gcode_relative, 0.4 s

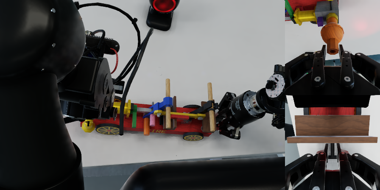R 294 -182 35, 3 26 -97, 99 -11 0, 19. L 345 171 212, 50 -8 -86, 19 98 2, 31. Camera 3 197 883, 41 -18 -89, -9 -98 16

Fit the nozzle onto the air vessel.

T1 G91 G1 X-0.2 Y-9.8 Z26.2 A0.0 B0.0 C0.0 S20.8
T2 G91 G1 X-7.9 Y2.8 Z28.5 A-0.5 B-0.2 C0.4 S31.6
